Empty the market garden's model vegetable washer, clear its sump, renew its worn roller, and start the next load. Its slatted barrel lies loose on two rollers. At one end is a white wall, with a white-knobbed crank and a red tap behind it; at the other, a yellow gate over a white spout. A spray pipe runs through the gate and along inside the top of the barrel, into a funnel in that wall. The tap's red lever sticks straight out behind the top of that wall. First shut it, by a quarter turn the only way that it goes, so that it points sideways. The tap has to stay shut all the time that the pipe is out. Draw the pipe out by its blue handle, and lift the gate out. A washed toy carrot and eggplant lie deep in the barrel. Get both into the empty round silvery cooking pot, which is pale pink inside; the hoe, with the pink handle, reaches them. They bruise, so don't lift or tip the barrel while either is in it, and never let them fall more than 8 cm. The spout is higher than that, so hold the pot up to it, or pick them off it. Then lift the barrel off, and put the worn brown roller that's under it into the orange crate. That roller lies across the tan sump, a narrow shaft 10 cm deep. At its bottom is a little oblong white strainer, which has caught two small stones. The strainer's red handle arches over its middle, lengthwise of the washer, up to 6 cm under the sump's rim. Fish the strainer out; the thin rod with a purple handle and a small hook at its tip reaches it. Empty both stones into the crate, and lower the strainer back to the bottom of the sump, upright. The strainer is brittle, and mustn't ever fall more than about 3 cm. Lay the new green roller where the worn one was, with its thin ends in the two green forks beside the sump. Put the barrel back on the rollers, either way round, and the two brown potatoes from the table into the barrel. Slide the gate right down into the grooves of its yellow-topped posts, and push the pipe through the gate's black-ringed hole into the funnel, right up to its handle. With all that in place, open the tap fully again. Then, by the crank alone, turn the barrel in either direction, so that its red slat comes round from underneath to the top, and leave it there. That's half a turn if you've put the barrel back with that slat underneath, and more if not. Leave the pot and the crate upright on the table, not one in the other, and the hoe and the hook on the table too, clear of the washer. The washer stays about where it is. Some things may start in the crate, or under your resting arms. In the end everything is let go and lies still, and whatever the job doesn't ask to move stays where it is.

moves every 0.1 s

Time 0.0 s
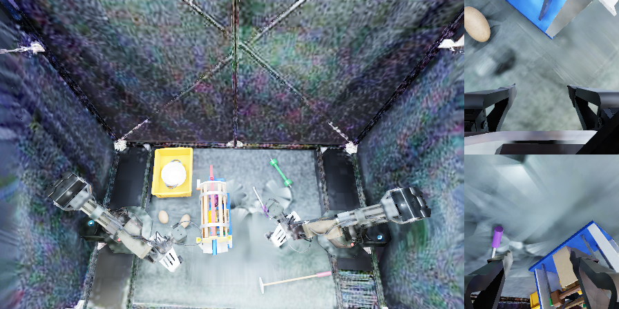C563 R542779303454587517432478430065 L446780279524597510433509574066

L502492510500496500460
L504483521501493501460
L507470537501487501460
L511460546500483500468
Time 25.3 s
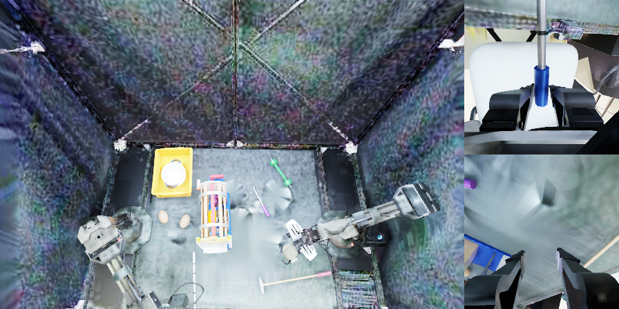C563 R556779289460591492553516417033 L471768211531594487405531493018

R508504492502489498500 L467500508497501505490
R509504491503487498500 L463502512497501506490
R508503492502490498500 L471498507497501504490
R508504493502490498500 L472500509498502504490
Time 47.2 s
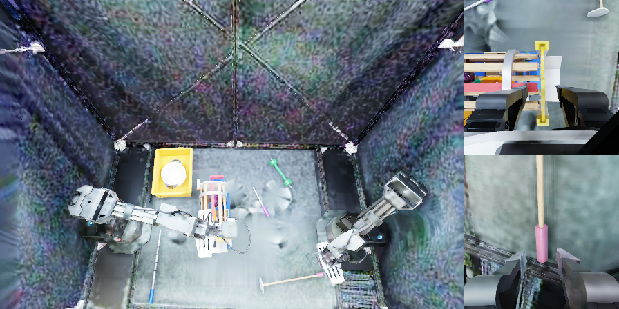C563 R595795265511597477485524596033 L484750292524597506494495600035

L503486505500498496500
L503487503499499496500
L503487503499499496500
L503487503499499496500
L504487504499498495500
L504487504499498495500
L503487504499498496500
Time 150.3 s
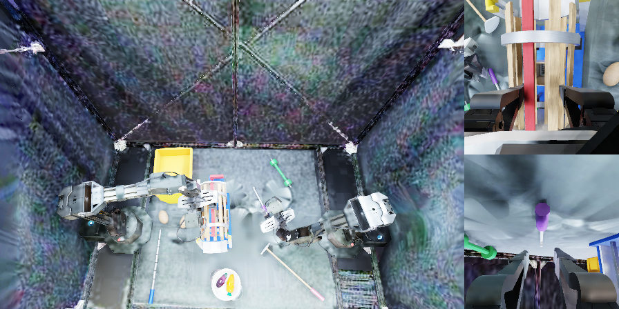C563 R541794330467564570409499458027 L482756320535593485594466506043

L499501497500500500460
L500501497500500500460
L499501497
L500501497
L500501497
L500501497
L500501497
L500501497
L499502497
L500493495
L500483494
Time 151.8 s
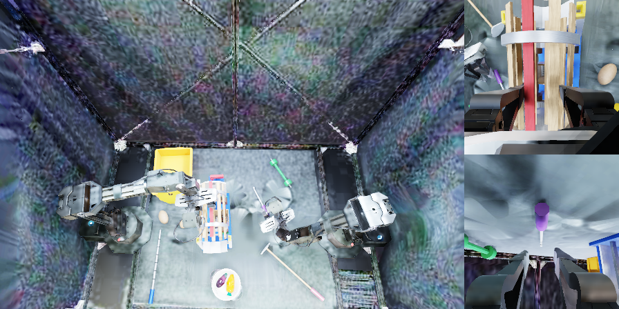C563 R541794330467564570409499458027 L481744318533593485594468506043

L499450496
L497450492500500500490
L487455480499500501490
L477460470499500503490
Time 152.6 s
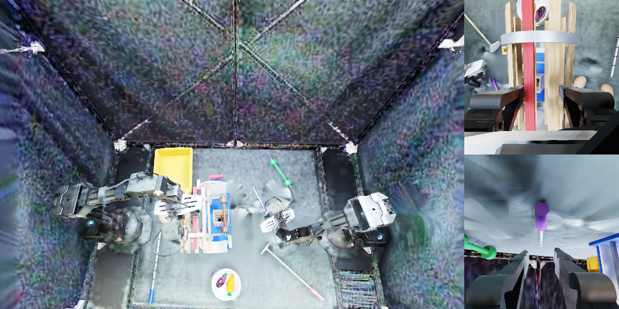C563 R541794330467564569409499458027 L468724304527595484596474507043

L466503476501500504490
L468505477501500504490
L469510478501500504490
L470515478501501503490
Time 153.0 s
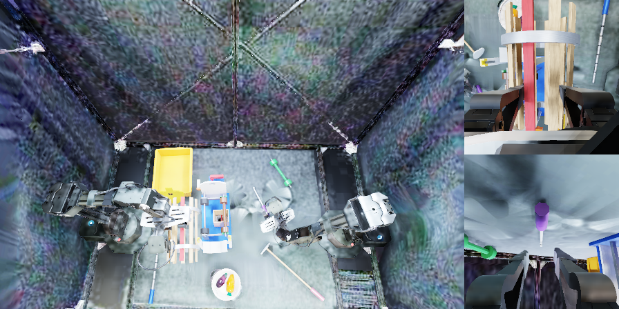C563 R541794330467564569409499458027 L458727296521596484598480506043

L473517479500501503490
L478521478500501503490
L481526478500500503490
L484526480500501503490
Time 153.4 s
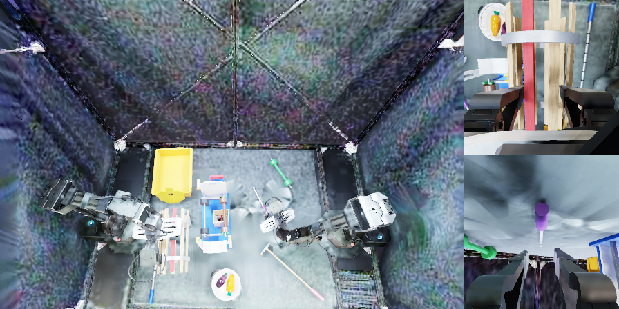C563 R541794330467564569409499458027 L450735288517597484599484505043

L488528480500501503490
L491531480500501503490
L493531480
L496532480500501502490
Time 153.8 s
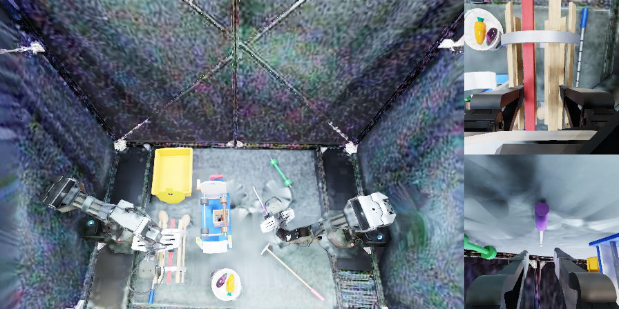C563 R541794330467564569409499458027 L447746281513598483599488503043

L498534481500502503490
L500534483500501503490
L502535482500501504490
L503536482500501504490
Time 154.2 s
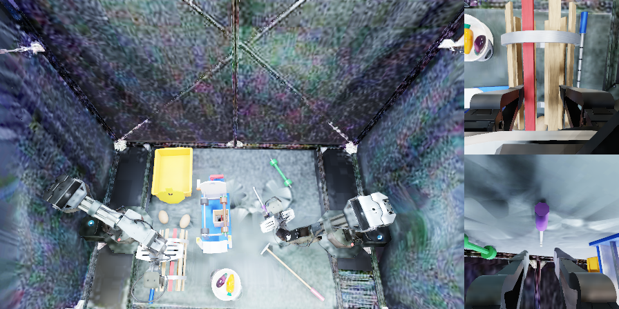C563 R541794330467564569409499458027 L447758275509598483600492501043

L503535483500502504490
L503533487
L502530491
L502525494501500501490
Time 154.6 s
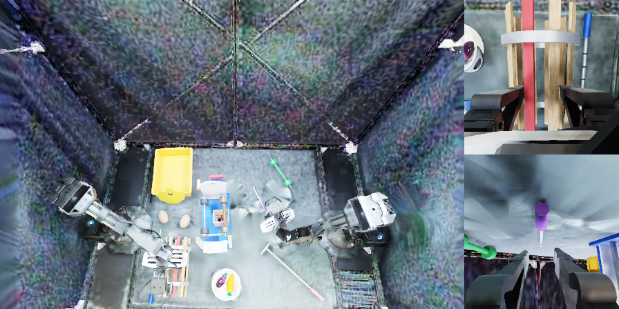C563 R541794330467564569409499458027 L448769271505598483600494499043

L501521495
L500515496
L500512498
L500511499
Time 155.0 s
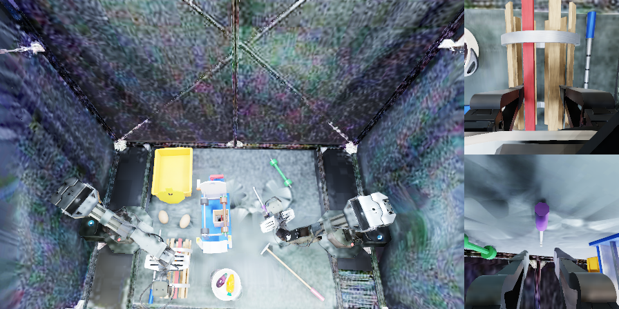C563 R541794330467564569409499458027 L448775270505599484600495499043

L500509500
L500508499
L500507499
L500506500
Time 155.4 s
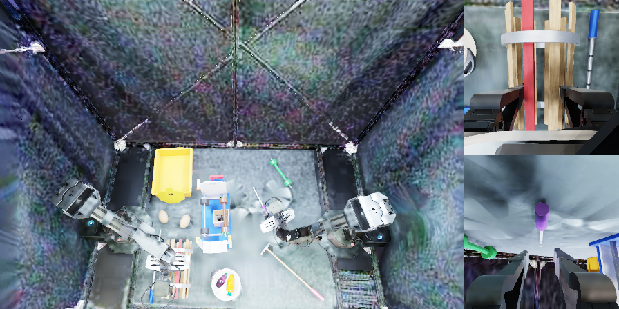C563 R541794330467564569409499458027 L448777270505599484600495500043

L499506500
L499506500
L500504499
L500502500
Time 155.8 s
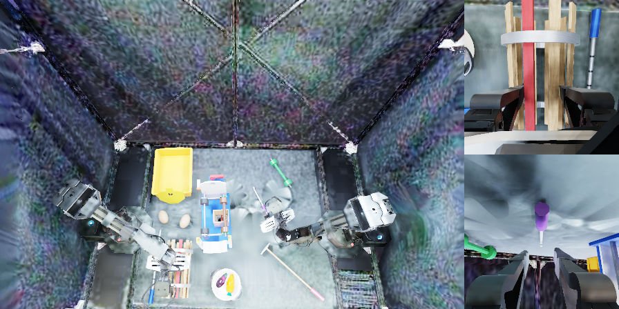C563 R541794330467564569409499458027 L448779270505599484600495500043

hold
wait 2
L500505500499501502490
L501508500
L501510501499500503490
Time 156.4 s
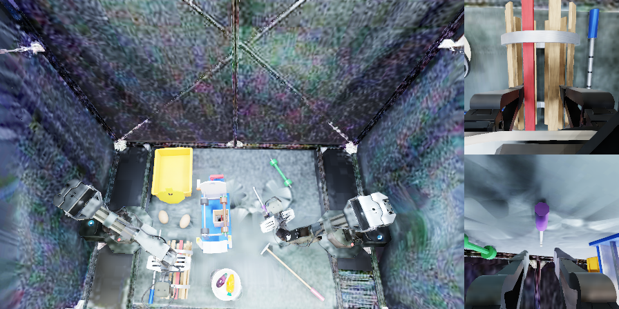C563 R541794330467564569409499458027 L448781269503598483600497498043

L502508502
L502507503
L502506502
L501507502
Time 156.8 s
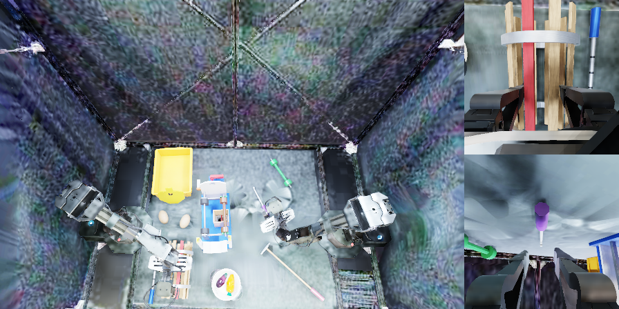C563 R541794330467564569409499458027 L448783269501598482600498498043

L501507502
L501506503
L501504502
L501502502
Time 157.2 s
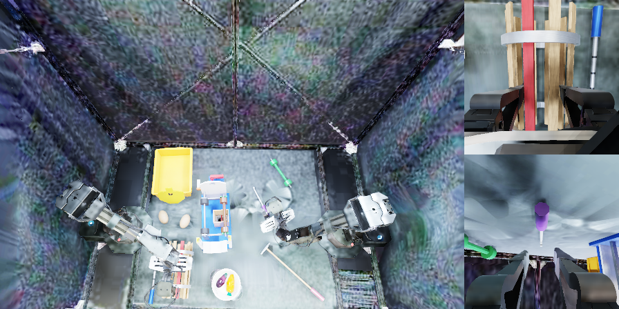C563 R541794330467564569409499458027 L448785269502598482600498498043

L501501502
L501501502
L501501502
hold
L501501502
L500501503
L500501502
L500501502
L500501502
L500501502
L500501503
L501500502
L501500502
L500501502
L500501502
L500501502
L501501502
L500501502
L500500502
L500501502
L500501502
L501500502
L500501502
L500501502500499501518
L500501502500499501518
L500501502500499501516
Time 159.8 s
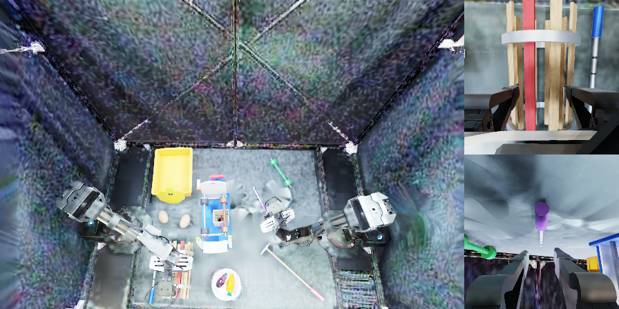C563 R541794330467564569409499458027 L448785269501598482600498499058

hold
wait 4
L500488502
L501475501
L505458501
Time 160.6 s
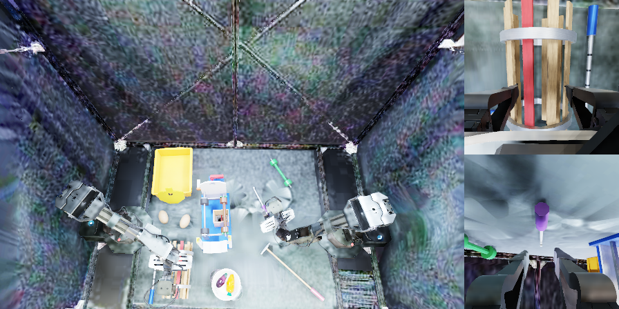C563 R541794330467564569409499458027 L448781270499599483600501499059

L509446500499500497500
L521441508497500496500
L531441516496501495500
L539443523495501495500
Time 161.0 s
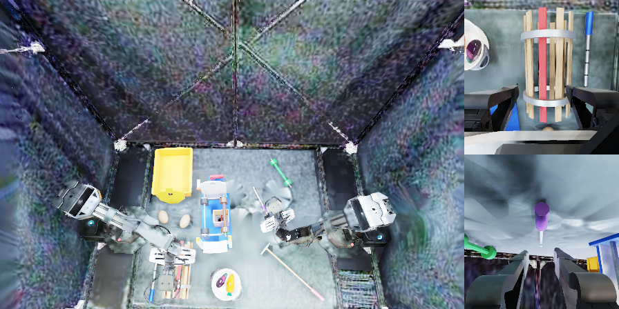C563 R541794330467564569409499458027 L455764274501598481600498498059

L542447527495500496500
L538460528496500497500
L532470528496499498500
L528476526497499498500
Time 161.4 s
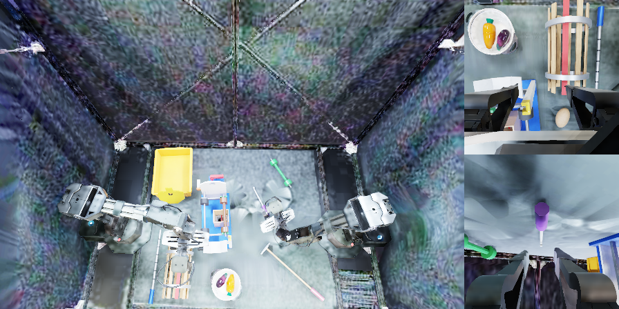C563 R541794330467564569409499458027 L467752285503597477600497498059

L520481517498500498500
L520487519497500499500
L522490523497499499500
L526492531497498499500
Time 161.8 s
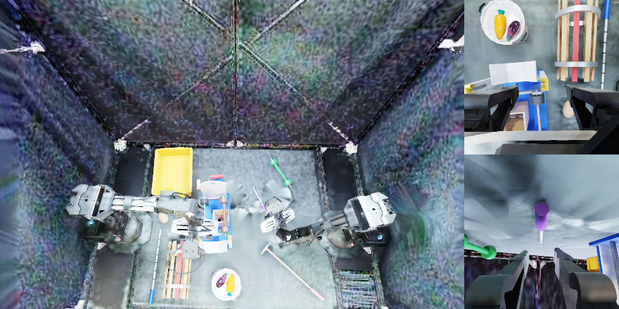C563 R541794330467564569409499458027 L474749293502597475600498500059

L519492523498498499500
L519497522498498499500
L521501523497499499500
L525504529497498498500
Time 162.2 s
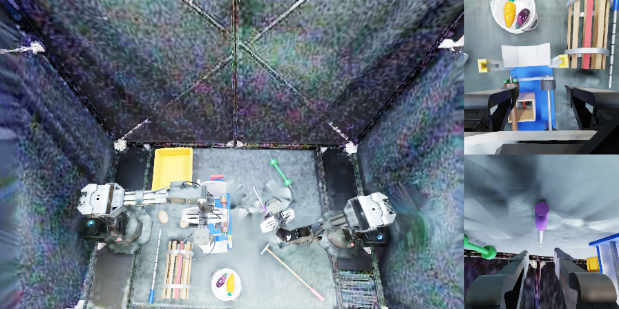C563 R541794330467564569409499458027 L481751302501596472600499502059

L518500523498498498500
L519503521498498498500
L521507521498499497500
L524511526497498497500
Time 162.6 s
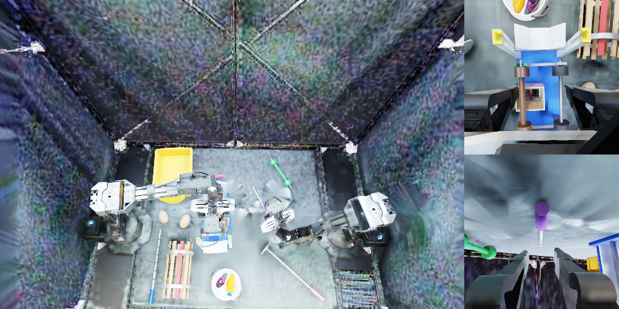C563 R541794330467564569409499458027 L487756311501595470600500504059

L519506520498498497500
L516509516498499497500
L514510512499500496500
L513511511499500497500
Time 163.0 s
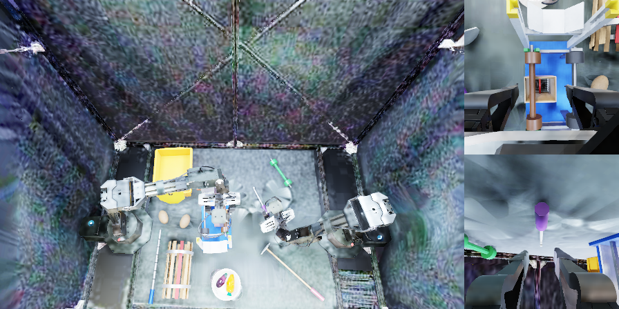C563 R541794330467564569409499458027 L492762318503595468600499506059

L512509510499499497500
L510506507499499497500
L507504504499500497500
L505502501500500497500
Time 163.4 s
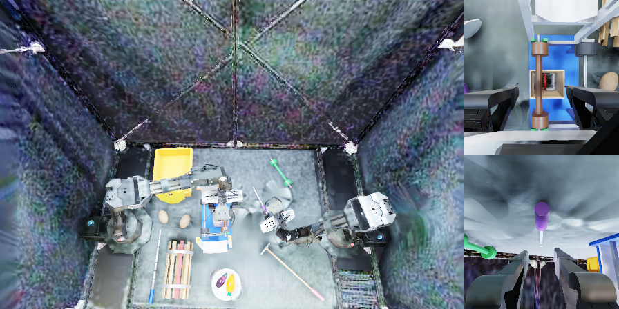C563 R541794330467564569409499458027 L494766321504594467600498507059

L503502498
L501502497
L500502498
L501502498
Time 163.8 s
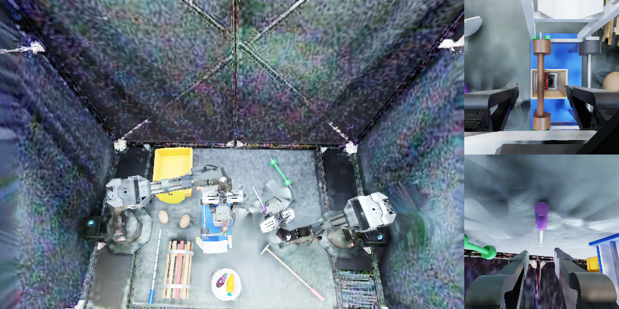C563 R541794330467564569409499458027 L495768321505594468600498508059

L501501498
L500502498
L500499498
L500497498
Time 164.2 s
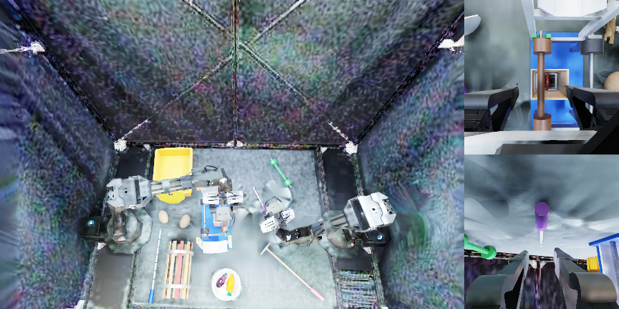C563 R541794330467564569409499458027 L495770321505594468600498508059

L500496498
L500496498
L500495498
L500495498
L500495498
L500495498
L500495498
L500495498
L500495498
L500496498
L501496498
L500497498
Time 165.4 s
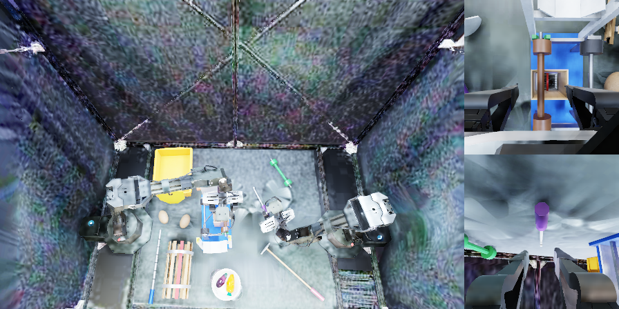C563 R541794330467564569409499458027 L495770321505594467600497508059

L500498498
L500499498
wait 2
L501504499500501500475
L501510498500501500475
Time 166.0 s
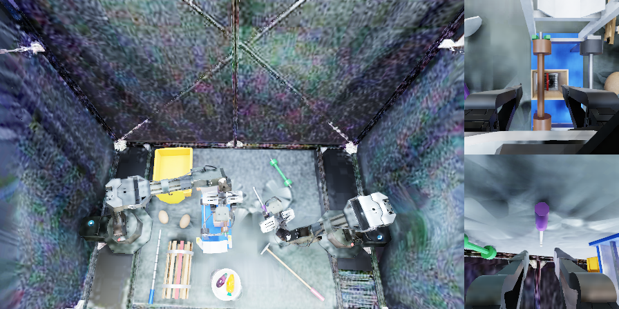C563 R541794330467564569409499458027 L495770321506594467600497507043

L501516498500500500485
L500519498
L500519498
L500519498
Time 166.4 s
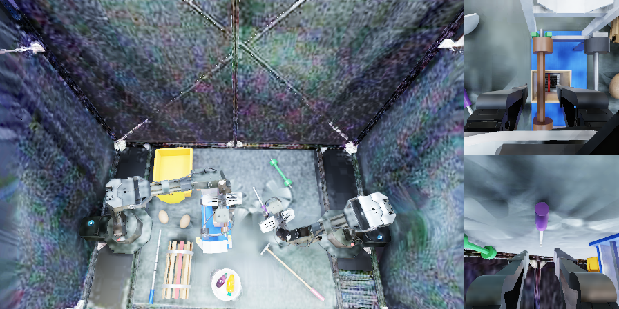C563 R541794330467564569409499458027 L495774320507594468600495508035

L500518499
L499515499
L500513499
L500513499
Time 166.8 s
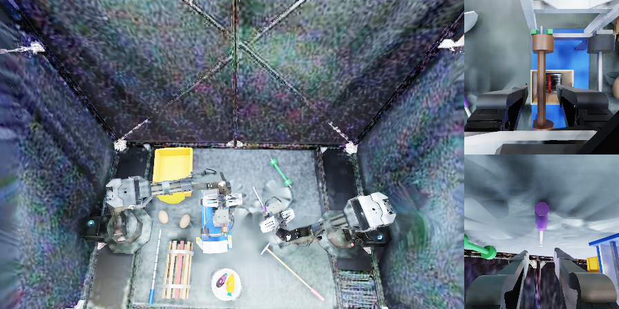C563 R541794330467564569409499458027 L495777320507594468600495508035

L499514499
L500513499
L499514499
L500513499
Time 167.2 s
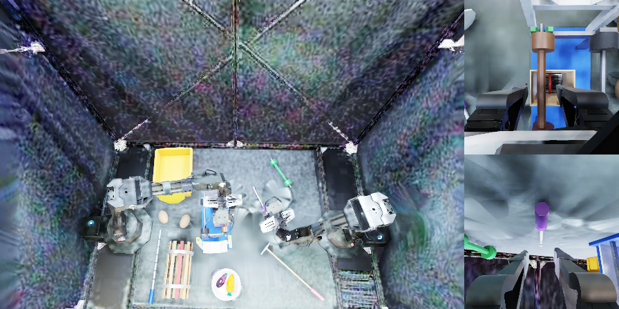C563 R541794330467564569409499458027 L495779320507594468600495507035

L499511499
L500509499
L499508499
L500507499
L499507499
L500507499
L500507499
L500507499
L500506499
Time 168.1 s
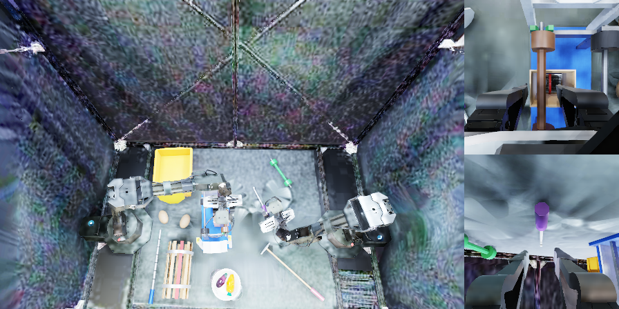C563 R541794330467564569409499458027 L495780320507594468600495507035

L500506499
L499505499
L500503500
hold
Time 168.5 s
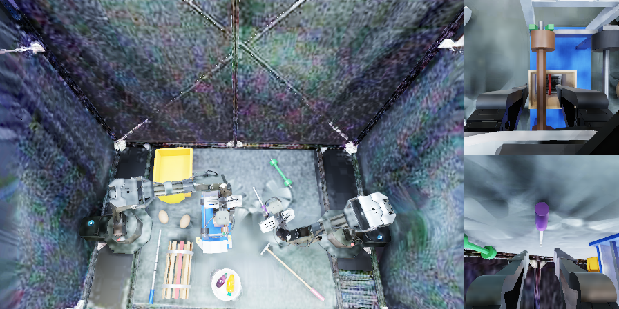C563 R541794330467564569409499458027 L495781320506594467600496507035

hold
L500502500499500501465
L500501500500500500465
L500500500500500500479
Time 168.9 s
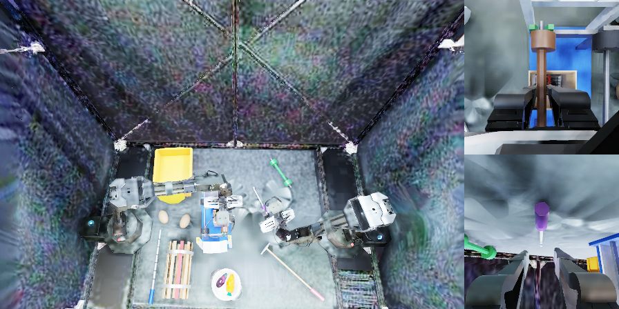C563 R541794330467564569409499458027 L495782320505594467600497507012

L500499500500500500489
L500499500500500500489
L501499501500500500489
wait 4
R500508502500501500513
R500516502500501500513
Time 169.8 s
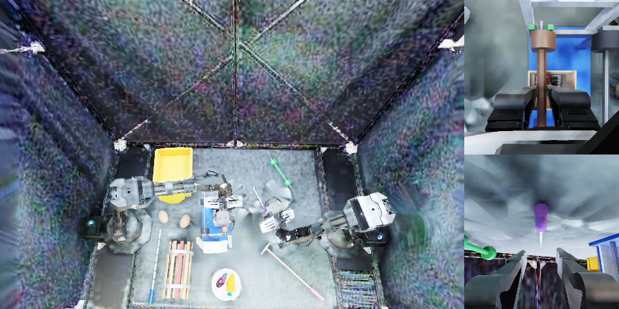C563 R541795330467564570409499459035 L495782320505594467600497507012

R500515503501500500508
R501516502
R502517502
R502516501
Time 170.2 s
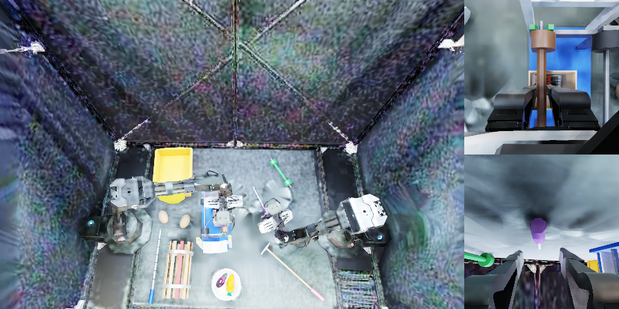C563 R540800330466563570409498458040 L495782320505594467600497507012

R503512502
R503511501
R503511501
R504512501
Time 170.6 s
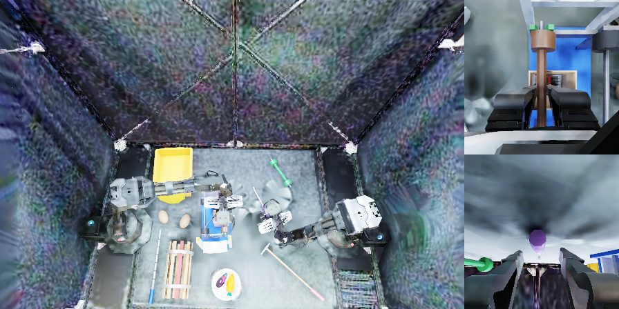C563 R540803330466563570409498458040 L495782320505594467600497507012

R504512501
R504511501
R504508501
R504505501
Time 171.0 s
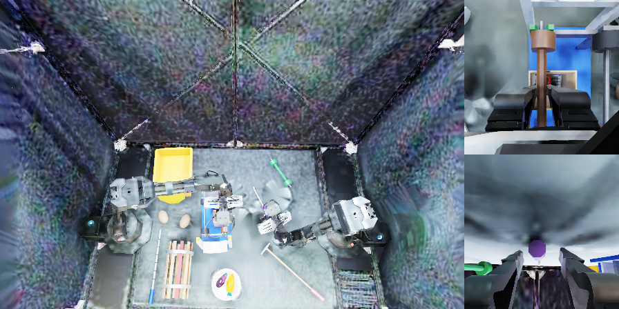C563 R540805330466563570409498458040 L495782320505594467600497507012

R504504501
R504503501
R504503501
R503503501
R503503501
R504503501
R504503501
R504503501
R503502501
R504503501
R504503501
R504503501
R504503501
R504503501
R504503501
R504503501
R504503500
R503502501
R502501500
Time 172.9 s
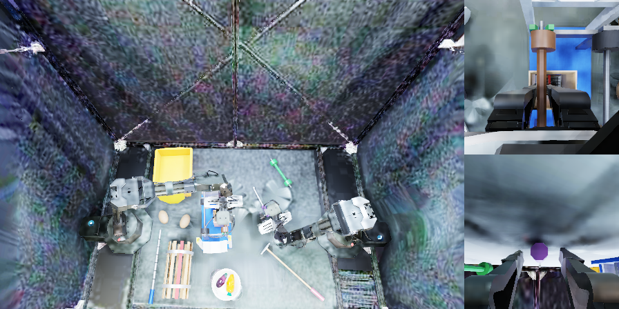C563 R540806330467563570409498458040 L495782320505594467600497507012

hold
hold
R502501501500501500460
R504502502500500500460
R504502501500501500474
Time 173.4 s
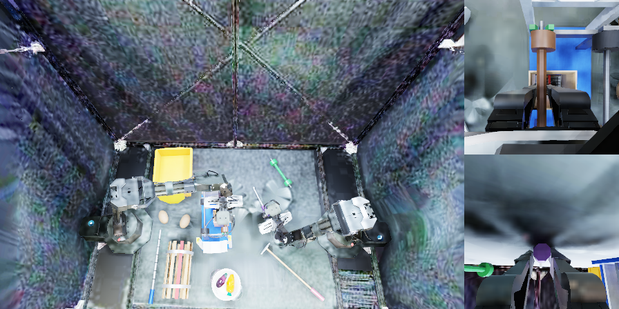C563 R541806330466563570409498458016 L495782320505594467600497507012

R503501501499500499485
R502501501499501499485
R502501501500501499485
R502501501
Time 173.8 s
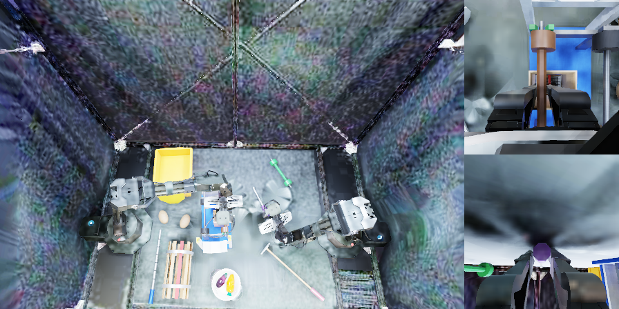C563 R541806330467563570409498458016 L495782320505594467600497507012

R502502500
R503502501
R502501501
R502501501
R503502501
R502502500
R502501500
R502501501
R502501501
R502502500
R502501501
R502501501
R502501501
R502501500
R502502501
R501501500
R502501501
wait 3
R502502500
hold
L499489500
L500478499
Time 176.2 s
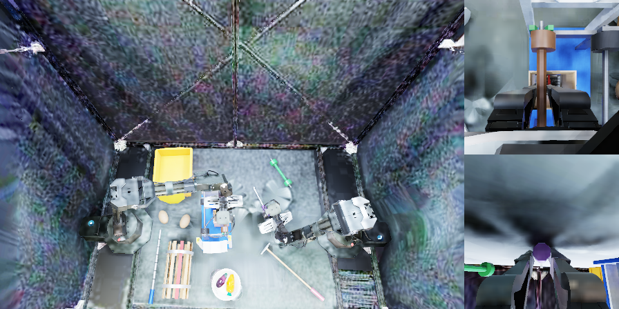C563 R541806331467563570409499459016 L495780320504594467600498507012

L500468500
L501461500
L511460503501502495490
L522462506501504492490
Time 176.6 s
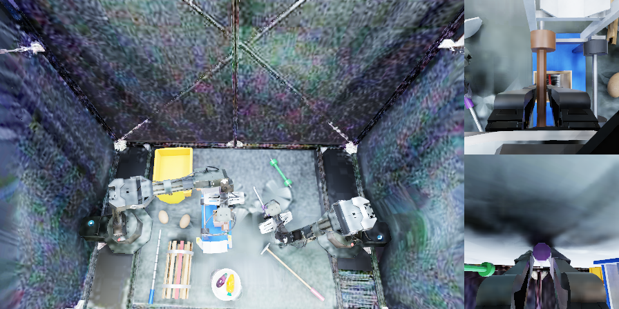C563 R541806331467563570409499459016 L497769320506594467600496506012

L521472506501503493490
L524481511501503493490
L528485517502504492490
L533484521502504490490
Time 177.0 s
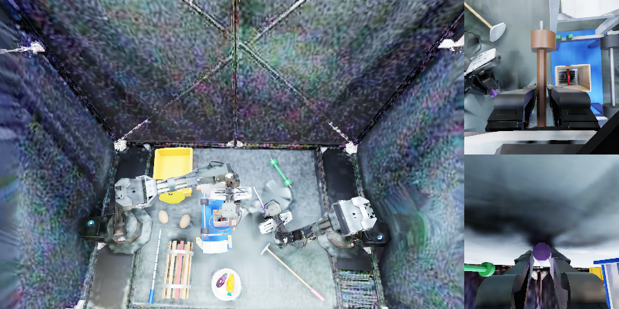C563 R541806331467563570409499459016 L506762324513594469599486501012

L524488517502502492490
R500493500 L517489525502499493490
R500485499 L515489532503497493490
R500479500 L515488541504495492490
